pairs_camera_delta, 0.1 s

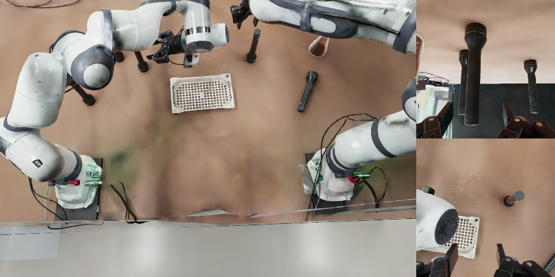R 134 -395 903, -6 18 98, 97 -21 9, 54. L -246 -376 1116, -90 3 43, -11 95 -30, 69. Camera 1112, -1 -31 -95

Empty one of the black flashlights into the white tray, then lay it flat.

R: position x=-8 y=+1 z=+3 rotation rx=+1.4 ry=+0.2 rz=-0.1 | L: position x=+2 y=-3 z=+8 rotation rx=-0.2 ry=-1.3 rz=+5.1 grip=-1
